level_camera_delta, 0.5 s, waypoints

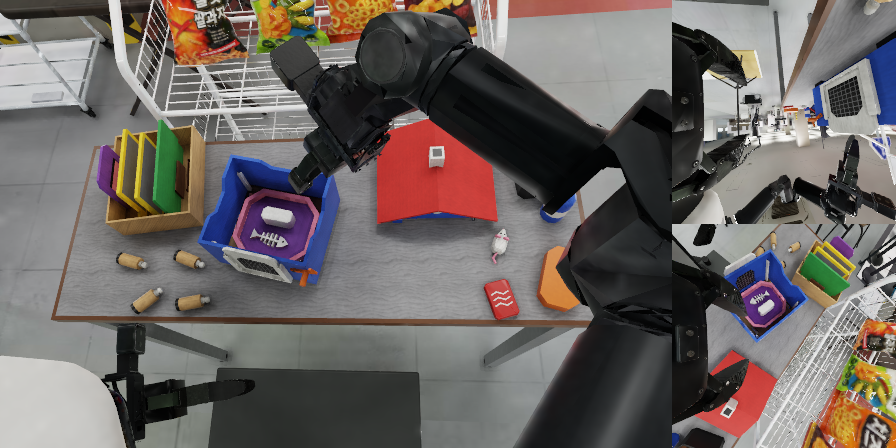R -92 672 364, -23 95 23, 80 5 60, 83. L -215 762 46, 98 13 18, 15 -99 -8, 93. Camera 839, -11 92 37, 99 12 0

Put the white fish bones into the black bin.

R399551442485588492501
